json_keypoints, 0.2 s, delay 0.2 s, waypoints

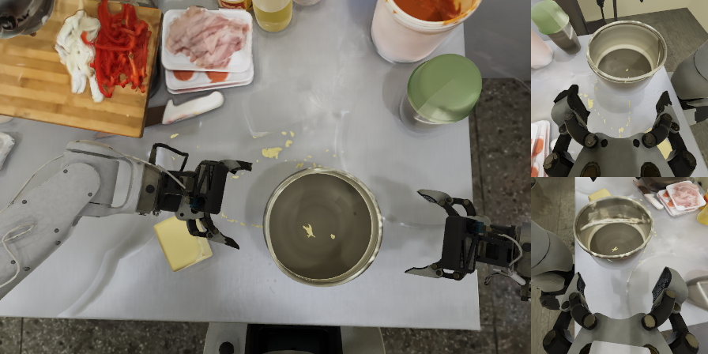R 301 -177 185, 15 86 -49, 98 -18 -1, 120. L 338 86 184, -12 -89 -45, -99 14 -2, 120. Camera 299 5 855, 13 7 -99, 1 -100 -7
{"right": {"points": [283.5, -280.0, 243.6, 232.4, -164.3, 186.0, 370.3, -189.4, 184.0]}, "left": {"points": [352.5, 192.0, 238.0, 269.4, 95.5, 182.9, 407.6, 75.9, 185.4]}}

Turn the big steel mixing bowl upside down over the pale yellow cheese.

{"right": {"points": [278.3, -278.6, 238.2, 224.0, -164.0, 181.1, 363.1, -184.7, 180.6]}, "left": {"points": [347.4, 196.7, 238.3, 262.3, 102.8, 181.1, 401.3, 82.0, 181.1]}}
